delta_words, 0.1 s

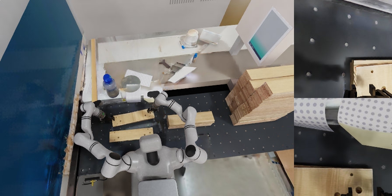R 13 1225 545, -22 97 9, 95 19 25, 51. L -334 1225 465, 28 96 7, 93 -29 21, 32. Camera 1288, -2 87 49, 100 2 0

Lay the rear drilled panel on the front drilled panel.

R right 1 down 12 near 1 tipaway 0 close 2 L down 13 near 2 tipaway 0 close 1
